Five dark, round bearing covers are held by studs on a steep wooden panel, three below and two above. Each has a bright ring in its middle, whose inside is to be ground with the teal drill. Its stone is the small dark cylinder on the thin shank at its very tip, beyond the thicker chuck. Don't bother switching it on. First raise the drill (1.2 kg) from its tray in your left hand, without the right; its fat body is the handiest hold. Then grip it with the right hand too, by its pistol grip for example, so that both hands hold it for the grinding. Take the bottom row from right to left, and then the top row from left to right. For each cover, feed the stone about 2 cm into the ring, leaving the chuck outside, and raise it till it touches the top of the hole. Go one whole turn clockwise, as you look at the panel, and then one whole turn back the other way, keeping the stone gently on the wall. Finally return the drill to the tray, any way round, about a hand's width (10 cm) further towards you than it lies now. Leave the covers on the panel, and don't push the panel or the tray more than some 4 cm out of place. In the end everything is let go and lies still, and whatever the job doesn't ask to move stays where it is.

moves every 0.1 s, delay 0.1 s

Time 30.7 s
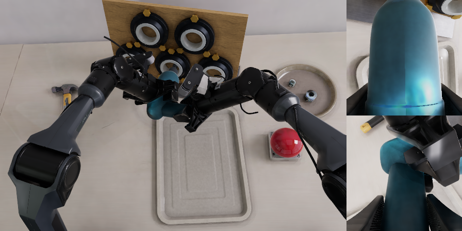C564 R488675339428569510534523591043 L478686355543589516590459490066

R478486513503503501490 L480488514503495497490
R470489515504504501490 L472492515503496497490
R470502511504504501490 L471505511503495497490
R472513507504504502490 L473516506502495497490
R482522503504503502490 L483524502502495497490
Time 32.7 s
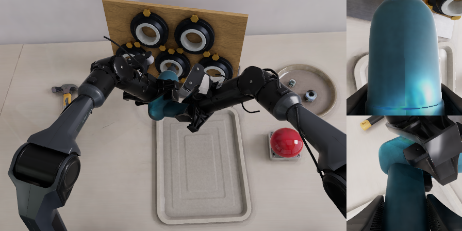C564 R486673340429569510534522591043 L476685356543589515590457492066

R475496511504504502490 L479499512504497498490
R489500505504503501490 L492502505504496498490
R499503501505502501490 L501504501503495498490
R503504499505502501490 L505506499503495498490
R505504498504502501490 L506505497502495498490
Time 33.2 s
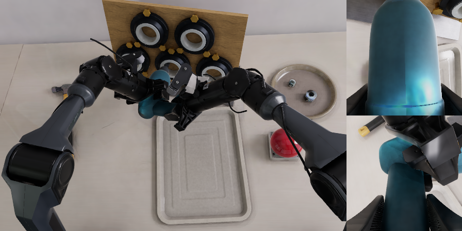C564 R481676340429569511535522591043 L471687356544588517590458490066

R506503497503502501490 L507505497501495498490
R506502498503502501490 L507504497500495498490
R506501499503502501490 L507504498501495498490
R506501498503502501490 L507503498501495497490
R506501498503502501490 L507503497500495497490
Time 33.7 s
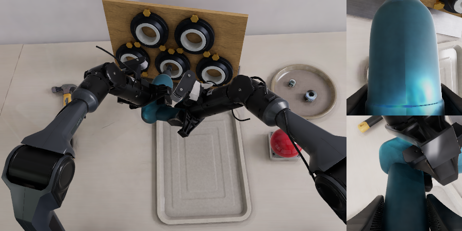C564 R483679338428569512535521591043 L473690354543588518590458489066

R504499500502502501490 L505502499500495497490
R503497502502502501490 L503499500500495497490
R502495503503502501490 L502497502500495497490
R501495502503502501490 L502497502500495498490
R501495502503502501490 L502497502500495498490
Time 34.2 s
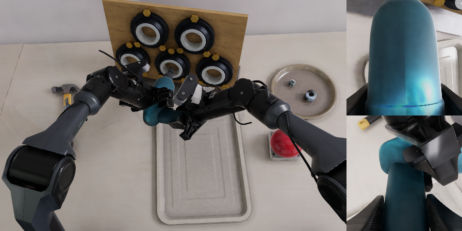C564 R484680337428569512535521591043 L474691353543588518590458489066

R502495503503502501490 L502497502500495497490
R501495503 L501498502500495498490
R500496503 L502499501499495498490
R500497503 L501500501499496498490
R500497503 L501501500498496498490
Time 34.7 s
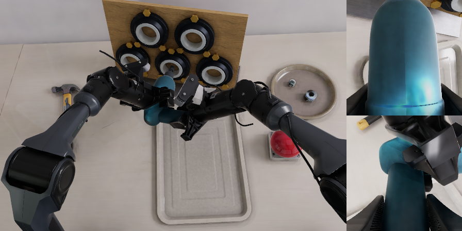C564 R484679337428568513535519591043 L475690354544588520590458488066

R500498503 L501501500498496498490
R499498502 L500500500498496499490
R499498502 L500500500498497499490
R499498501 L500500500498497499490
R499498501 L500501500498497499490
R499498501 L500501500498497499490
L500501500498497499490
L500500500499497499490
hold
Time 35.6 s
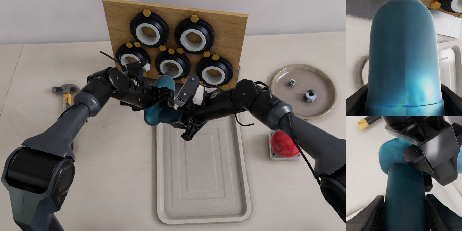C564 R485679337428568514535519592043 L475690353544588520590457490066

hold
hold
hold
hold
R496496489 L498497490
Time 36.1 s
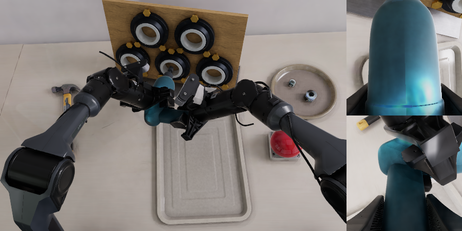C564 R485679337428568514536519591042 L475690353544588520590457491066

R494494477 L495494478
R481492475 L482494476
R469493480499500500490 L470495481
R473496490 L475497491
R469497500 L470498501
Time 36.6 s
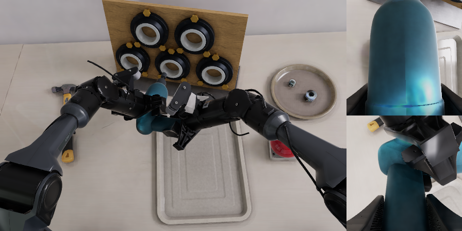C564 R478676329428568512535520592042 L467687345544588520590457493066

R465500507 L466500507500500500490
R457500510500500499490 L459501510
R469501506 L471502507
R470502506 L471502506
R467504508500499499490 L468504508
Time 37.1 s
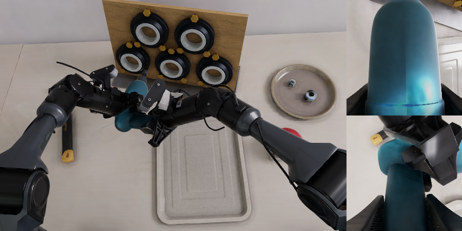C564 R465675332428568512534519592042 L454686348544587522590456494065

R461504510 L463504509499501500490
R470505507 L472505506
R482508512 L484507511
R490510517 L493509516498502499490
R493511520 L496510519498502499490
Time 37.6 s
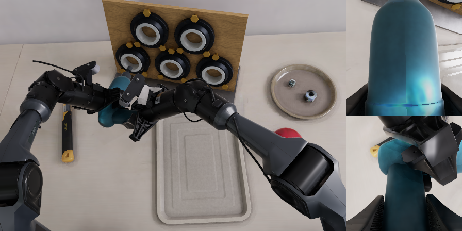C564 R454675337428568512533518593042 L443686353544587524590456495065

R495511517 L497509516498502499490
R498510514 L501509513498502499490
R500509511 L503508510498502499490
R501508510 L504507509498502499490
R502507509 L504506508498502499490
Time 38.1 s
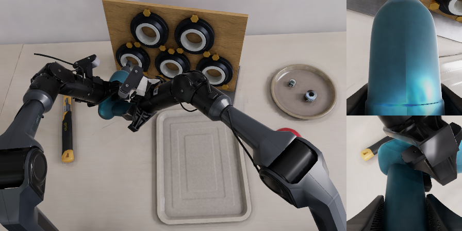C564 R453677343428569512533518593042 L443689359544587524590456494065

R502507509 L504506508498502499490
R502507509 L504506508498502500490
R502506509 L504505507
R501506506 L503504504
R500505503 L502504501
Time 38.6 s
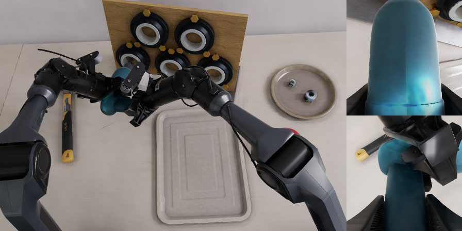C564 R454678347428569512533518592042 L443690363544587523590456494065

R500505501 L502504500
R500505500 L502504499
R500505500 L502504499
R500506500 L501504499
R500505500 L501504499
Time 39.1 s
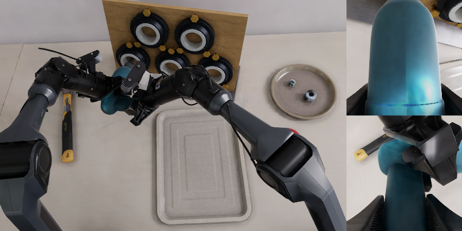C564 R454678347428569512534519592042 L444690363544587523590456494065

R500504500 L501503499
R500503500 L500502499
R500502500
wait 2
R500489504 L501487503
R501476508 L502475507
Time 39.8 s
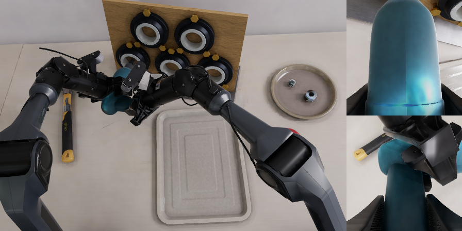C564 R454679347428569512534520592042 L444690363544587521590456494065

R505474507 L505473506
R508478504 L509477503
R517495497 L518493497
R525505494 L525502495
R525516492 L525513493
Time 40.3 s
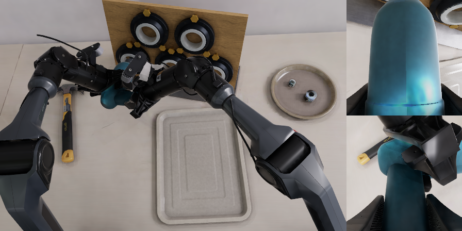C564 R457674348428569511534521591043 L447686363544588518590456497065

R520523491 L520520492504501500490
R509526491 L510524493505502500490
R500528492 L502528493504503500490
R488524494496502500490 L490525495503504500490
R478521496495503501490 L481523497502504500490
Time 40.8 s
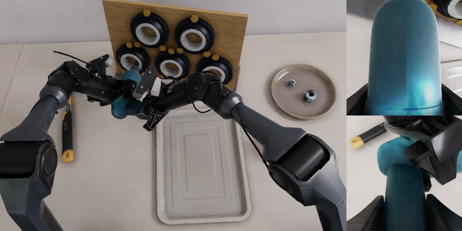C564 R460683346429569513531514594043 L449694361544587522590456498065

R470512500494503501490 L473515500501505500490
R466504503495503501490 L469507502501505500490
R469492505495503501490 L473494504500505500490
R473483506495502500490 L476486504499504500490
R482477506 L483479503498503500490
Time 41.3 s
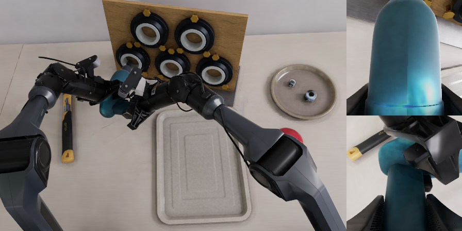C564 R449683348429569512535520591043 L439694365545586524589454495065

R489473506 L489474502498503501490
R501473504503497500490 L500472501499502502490
R512472503505497500490 L510469500
R523478500506496500490 L521474497
R532482497506496499490 L529479494
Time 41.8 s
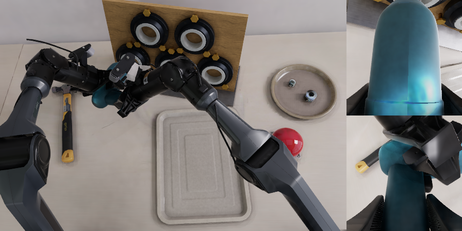C564 R449674350429570511537524590043 L440686367545587520589455496065

R534494494505496500490 L531491491
R533504491505497500490 L530501490502502501490
R512498498505497500490 L510495498504503501490
R493487505504498500490 L491486505505504501490
R478487507 L478486508506504501490
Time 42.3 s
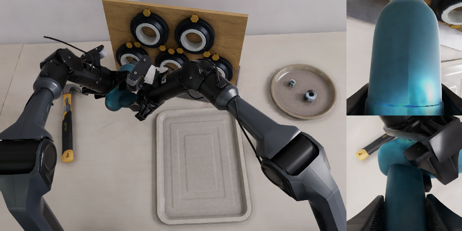C564 R457674349428569510534522592042 L447686364544588519589455501065

R470493506 L471492508506505501490
R470507503 L471506504505506501490
R474517500503500499490 L475516501505506501490
R484526496504499499490 L485523496505506501490
R492532493504497500490 L491529492504505501490
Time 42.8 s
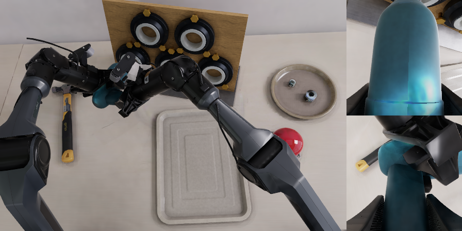C564 R447677350430570511536522590042 L438689366546587520589454499065

R503534490504497501490 L502531489503504502490
R512533488503497501490 L511530485502504502490
R522526486 L520523483500504502490
R530518485 L529517482499504501490
R533503488497499499490 L532504484498504501490
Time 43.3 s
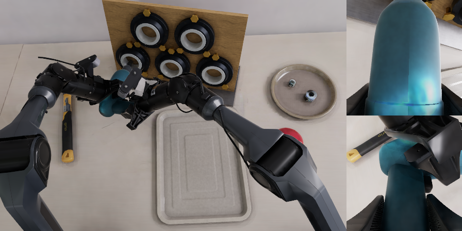C564 R452686347428568515534517592043 L442697364545586524589455496065

R534491492497499499490 L533493487498504501490
R527479496496499499490 L526481491498504501490
R520470499496500499490 L520473495499505501490
R508465503496500500490 L509469500500506501490
R500462506497501499490 L501465504501506501490
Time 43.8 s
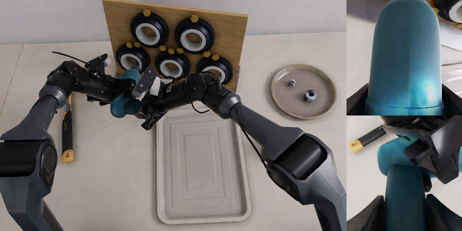C564 R460681347428568512533518593043 L449691362544587521589455501065

R488465509 L489468507503507502490
R478472510 L479474510505507502490
R472486508 L472486510506507502490
R471497506 L471496507506507502490
R478501503503499500490 L479499505506507502490
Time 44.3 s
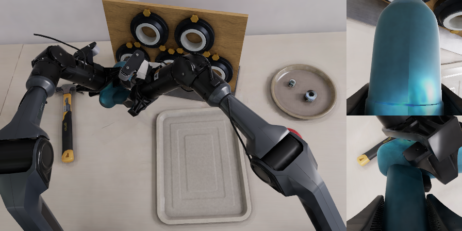C564 R451673350429570510535523591042 L441685366545587519589454502065

R492505498504499500490 L493503499505507502490
R502507494504498500490 L503504494505506502490
R507508492504498500490 L507505492505506502490
R508507491504497500490 L507505491504505502490
R507505493504497500490 L506502492504505501490
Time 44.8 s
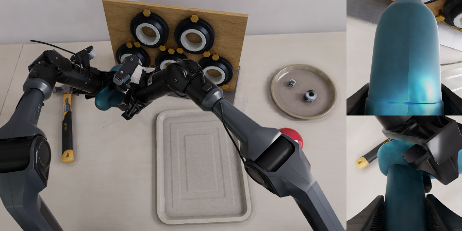C564 R450677348429569511536523590042 L441689364545587519589454500065

R507503494504497499490 L505500493505505501490
R506502494504497499490 L506499494505505501490
R506502494504497499490 L506500493504505501490
R506503494503497499490 L506500493504505501490
R505501495503497500490 L504499495504505501490
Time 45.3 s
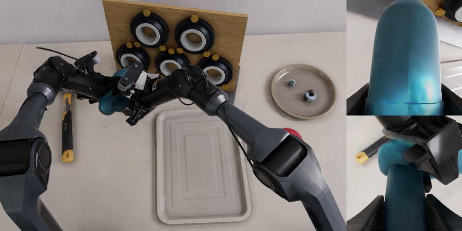C564 R452679346429569512536522591042 L443691362545587520589454500065

R504500497503497500490 L502497496504505501490
R503498498503497499490 L501495497504505501490
R502497498503497499490 L502495498504505501490
R502497498503497499490 L502494498504505501490
R502497498503497499490 L502494497504505501490
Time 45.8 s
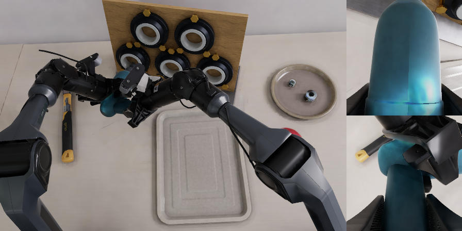C564 R453680346428569512536522591042 L443691362544587521589455500065

R502497498502497499490 L501495498503505501490
R502499498 L501497498503505501490
R501500498 L501499498502505501490
R501501499 L501500498502505501490
R501501499 L501500498501505502490
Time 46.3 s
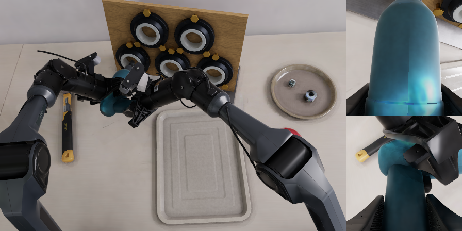C564 R453679346428569512535520592042 L443690362545587522589454500065

L500500498501505502490
L500500498501505502490
R498497489 L497497488502504502490
R495494478 L495494477502504502490
R502485473502500500490 L501484473503504501490
R509477474503500499490 L509476474504504501490
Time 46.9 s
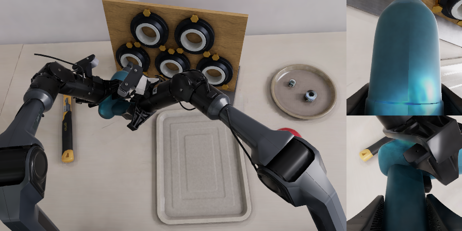C564 R452676341428569512534519592042 L442688357545586523589454500065

R523467485505499498490 L523463486507503500490
R534460495507499498490 L534455496508502500490
R542457501507499497490 L541451503509502499490
R544456504507498497490 L544450506509501499490
R534471512505499498490 L534466514507501500490
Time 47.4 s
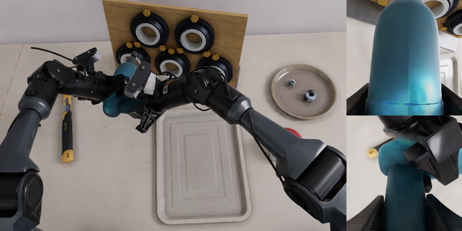C564 R464660338430569518532508594042 L454670355547582532587451496065

R523486517503499499490 L524483518505502501490
R514497520 L515495521503502502490
R510503518 L510502519502502503490
R506506515 L507505517501502503490
R504506513 L505506515501502503490
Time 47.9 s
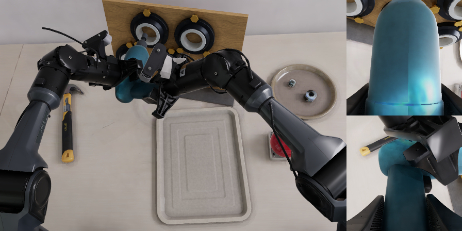C564 R471655344430569519531505595042 L461664361548581535587450495065

R503506513 L504506514502502503490
R503506512 L504506513502502503490
R503506511 L504506513502502503490
R503505511 L504506513502502503490
R502505510 L503505512502502503490
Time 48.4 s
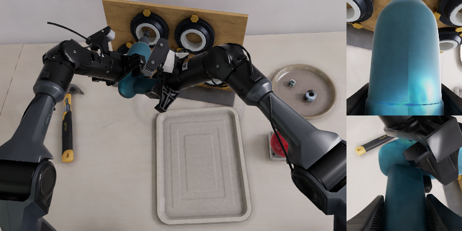C564 R472656348430569519531505595042 L462666365548581534587450495065

R502504507 L502504509502502503490
R501503505 L502504506502502503490
R501503503 L502503505502502503490
R501502503 L502503505502502503490
R501502503 L501503504502502503490
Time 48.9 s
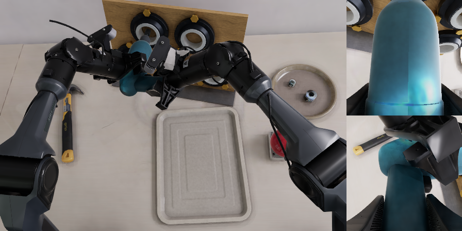C564 R472657349430569519531505595042 L462666366548581534587450495065

R501502503 L501503504502502503490
R501502502 L501503504502502503490
R500502501 L501502503502502503490
L501501502502501502490
hold
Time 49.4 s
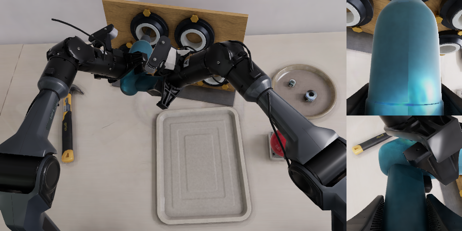C564 R472658350430569519531505595043 L462667367547581534587452494065

hold
hold
hold
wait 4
R500486502 L500488502
R501473505 L501474505
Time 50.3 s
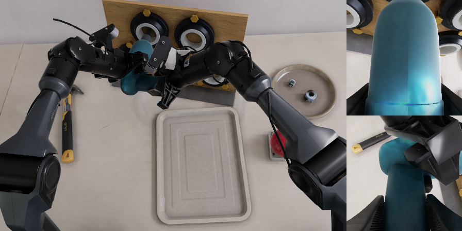C564 R472658350430569518531506595043 L462667367547581535588453493065

R504471504 L504472505
R508476502 L507477502
R516494496 L516495496
R524504493503499499490 L524503495
R523515490504498499490 L524514493
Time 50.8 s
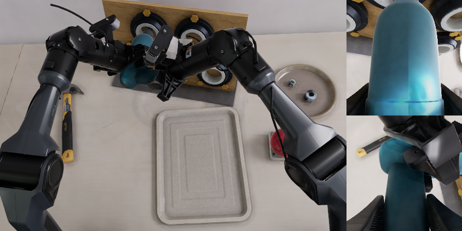C564 R475653350431570517532509594043 L465662367545583533589455492065

R519521489504498499490 L520520493501498498490
R509524490 L511525493501498497490
R501528489 L504531492499499497490
R489525492498502500490 L492530494498500497490
R480522495496503500490 L483528495496500497490
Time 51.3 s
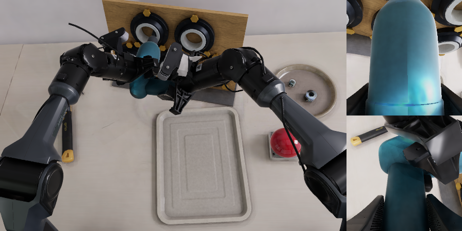C564 R478661348430569520528501596043 L467669365545581538589455491065

R472512499496503501490 L473519498495499498490
R466504502496502501490 L467511501495499498490
R468492506 L469498504494498498490
R472483508 L473489506494497497490
R483476509 L483482505492496497490
